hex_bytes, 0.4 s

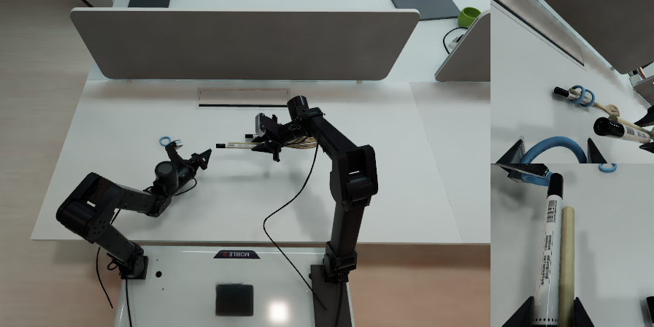R 33 837 527, -82 57 -1, 2 6 100, 25. L -135 857 504, 54 24 81, 58 -80 -15, 41. Camera 966, 0 88 48, 100 0 0

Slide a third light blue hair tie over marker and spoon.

7FC8048007FF81D7E9FFF8D57F887677889A5AEFFF
